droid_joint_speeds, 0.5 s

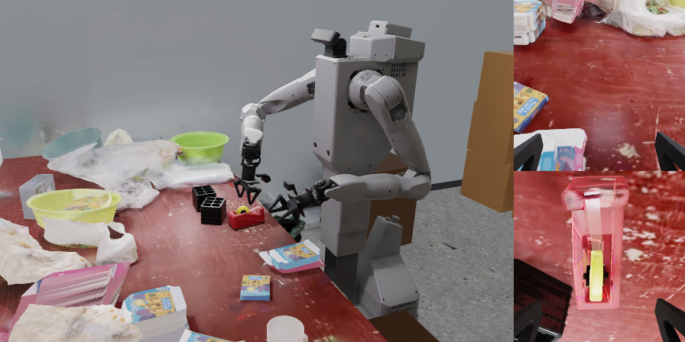R joints -54 -39 83 108 44 28 78, 469 -42 125, 13 2 -99, -15 99 0, 89. L joints -31 3 2 -127 4 27 0, 444 243 168, 93 0 -36, 1 -100 1, 89. Camera 1049 1700 920, -32 -88 -34, -94 34 0

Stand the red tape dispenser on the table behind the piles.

[0.07, 0.03, 0.06, -0.15, 0.18, 0.05, -0.18, 0.01, 0.00, 0.00, 0.00, 0.00, 0.00, 0.00, 0.00, 0.01]
